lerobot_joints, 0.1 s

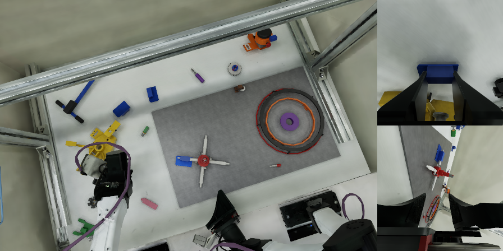R joints 95 99 44 -10 63 -28, 132 -12 84, 88 27 -40, 37 16 91, 63. L joints -10 93 49 -31 -26 -55, 297 307 27, 31 39 -87, -76 65 2, 36. Camera 233 70 956, 18 -5 -98, -28 -96 0
{"right_j1.pos": 95.4, "right_j2.pos": 99.1, "right_j3.pos": 44.1, "right_j4.pos": -10.5, "right_j5.pos": 63.3, "right_j6.pos": -28.5, "right_grip.pos": 73, "left_j1.pos": -9.6, "left_j2.pos": 92.6, "left_j3.pos": 48.8, "left_j4.pos": -31.4, "left_j5.pos": -26.0, "left_j6.pos": -54.5, "left_grip.pos": 41}

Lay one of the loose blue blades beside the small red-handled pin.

{"right_j1.pos": 95.4, "right_j2.pos": 99.1, "right_j3.pos": 44.1, "right_j4.pos": -10.5, "right_j5.pos": 63.3, "right_j6.pos": -28.5, "right_grip.pos": 74, "left_j1.pos": -12.4, "left_j2.pos": 87.8, "left_j3.pos": 52.4, "left_j4.pos": -38.0, "left_j5.pos": -25.4, "left_j6.pos": -53.3, "left_grip.pos": 0}
